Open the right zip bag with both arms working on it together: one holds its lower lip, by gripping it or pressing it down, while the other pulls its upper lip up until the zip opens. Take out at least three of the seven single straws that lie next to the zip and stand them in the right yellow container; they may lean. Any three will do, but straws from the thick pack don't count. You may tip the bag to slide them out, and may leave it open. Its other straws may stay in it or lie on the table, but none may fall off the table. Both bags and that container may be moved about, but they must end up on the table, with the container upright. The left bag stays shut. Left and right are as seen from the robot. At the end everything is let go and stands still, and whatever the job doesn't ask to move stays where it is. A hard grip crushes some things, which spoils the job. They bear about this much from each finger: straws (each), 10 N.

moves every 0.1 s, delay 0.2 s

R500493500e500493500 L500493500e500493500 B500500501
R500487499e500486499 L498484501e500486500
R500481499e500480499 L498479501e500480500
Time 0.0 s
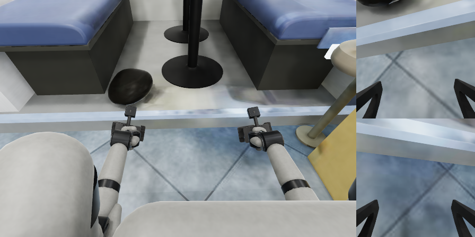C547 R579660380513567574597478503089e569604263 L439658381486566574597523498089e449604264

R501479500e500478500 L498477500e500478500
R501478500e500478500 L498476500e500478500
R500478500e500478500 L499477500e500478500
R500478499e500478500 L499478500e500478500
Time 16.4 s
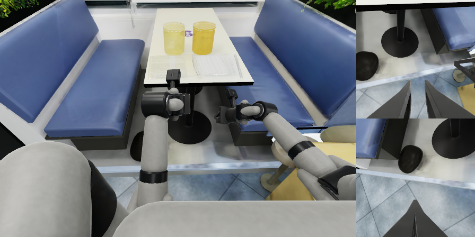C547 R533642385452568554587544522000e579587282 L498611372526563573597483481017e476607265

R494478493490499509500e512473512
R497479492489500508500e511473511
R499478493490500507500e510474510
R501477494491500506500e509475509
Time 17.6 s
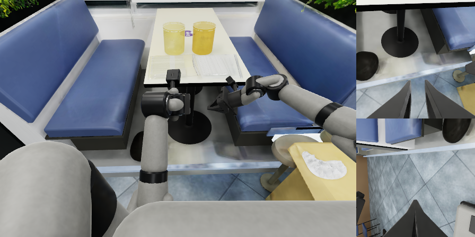C547 R523619375426561528564577503000e588564291 L498611372526563573597483481017e476607265

R508498501e502495500
R505499502
R504499502
R504498502
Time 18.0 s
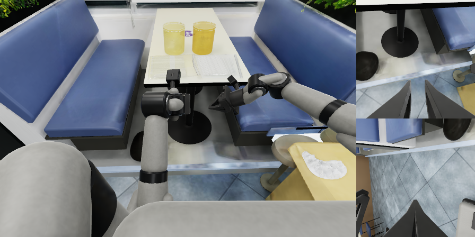C547 R524619374426561528564577502000e589562291 L498611372526563573597483481017e476607265

R504498502
R504498502
R503500502
R503500501
hold
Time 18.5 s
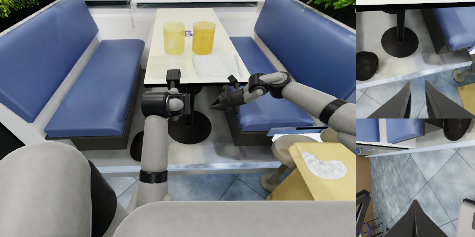C547 R525618375426561528564577501000e589562291 L498611372526563573597483481017e476607265

hold
hold
hold
B504497500
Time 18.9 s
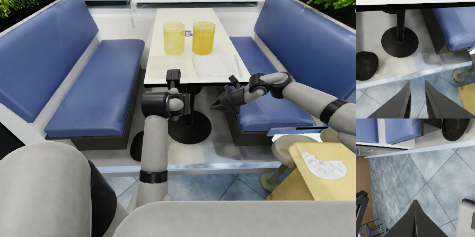C547 R525619375426561528564577501000e589562291 L498611372526563573597483481017e476607265

B508494501
B512491501
B514489501
B515489501
B516489500
B516489500
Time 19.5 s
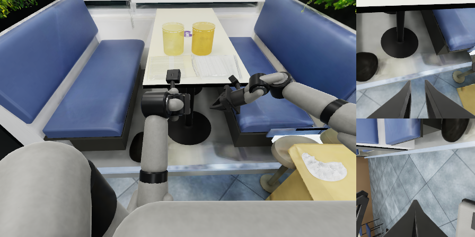C547 R525619375426561528564577501000e589562291 L498611372526564573597483481017e476608265

B516489501
B516488501
B516488500
B516488500
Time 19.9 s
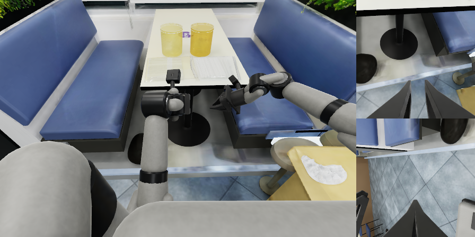C547 R525619375426561528564577501000e589562291 L498611372526564573597483481017e476608265

B516489501
B516489501
B515489501
B515489500
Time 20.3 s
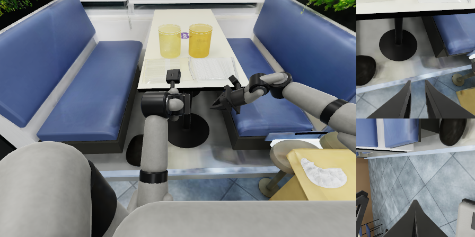C547 R525619375426561528564577501000e589562291 L498611372526564573597483481017e476608265

B515488500
B516488501
B516488501
B516489500
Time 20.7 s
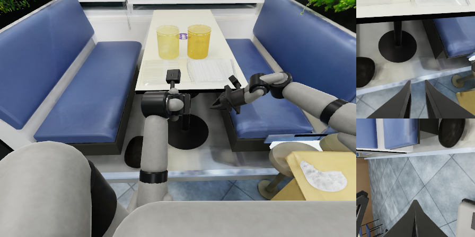C547 R525619375426561528564577501000e589562291 L498611372526564573597483481017e476608265

B516489500
B516489501
B516489501
B516488501
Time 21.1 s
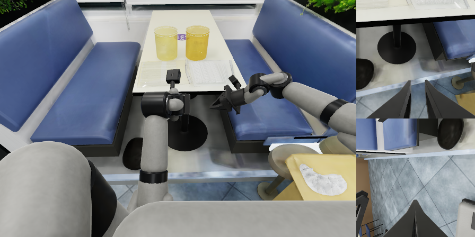C547 R525619375426561528564577501000e589562291 L498611372526564573597483481017e476608265

B515488500
B515488500
B515489501
B516489501
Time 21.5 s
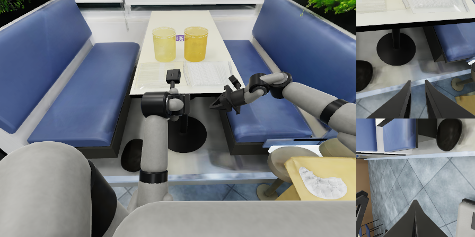C547 R525619375426561528564577501000e589562291 L498611372526564573597483481017e476608265

B516489501
B516489500
B516488500
B516488501
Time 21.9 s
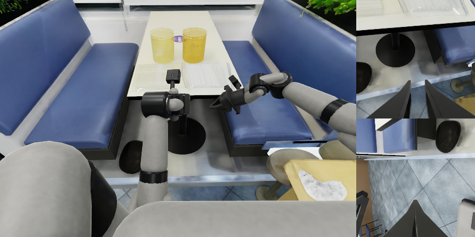C547 R525619375426561528564577501000e589562291 L498611372526564573597483481017e476608265

B516488501
B516489501
B516489501
B515489500
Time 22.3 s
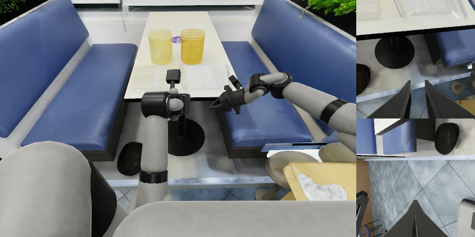C547 R525619375426561528564577501000e589562291 L498611372526564573597483481017e476608265

B515489500
B515488501
B516488501
B516488501
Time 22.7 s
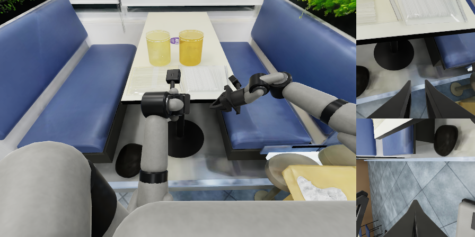C547 R525619375426561528564577501000e589562291 L498611372526564573597483481017e476608265

B516488501
B516489500
B516489500
B516489500
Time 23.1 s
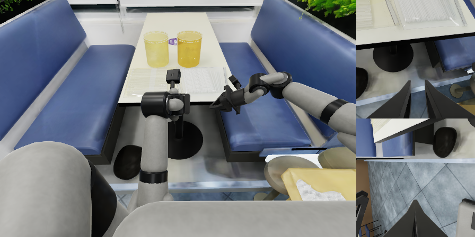C547 R525619375426561528564577501000e589562291 L498611372526564573597483481017e476608265

B515489501
B515488501
B515488500
B516488501
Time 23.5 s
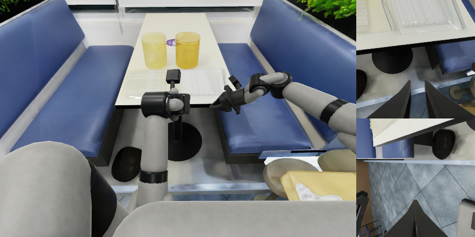C547 R525619375426561528564577501000e589562291 L498611372526564573597483481017e476608265

B516489501
B516489501
B516489500
B516489500
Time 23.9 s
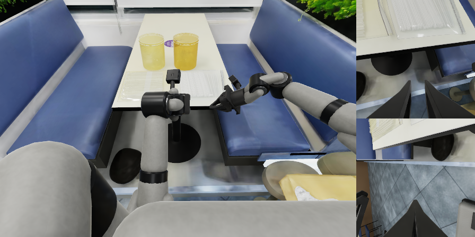C547 R525619375426561528564577501000e589562291 L498611372526564573597483481017e476608265

B516488501
B516488501
B516488501
B515489500
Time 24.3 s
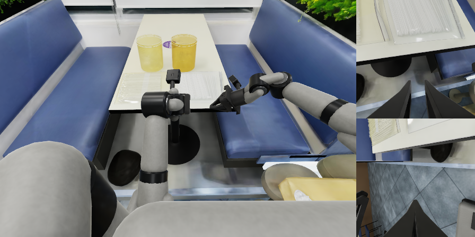C547 R525619375426561528564577501000e589562291 L498611372526564573597483481017e476607265

B515489500
B515489500
B516489501
B516488501
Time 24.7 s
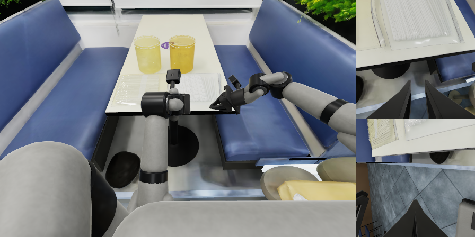C547 R525619375426561528564577501000e589562291 L498611372526564573597483481017e476607265

B516488501
B516488501
B516488500
B516489500
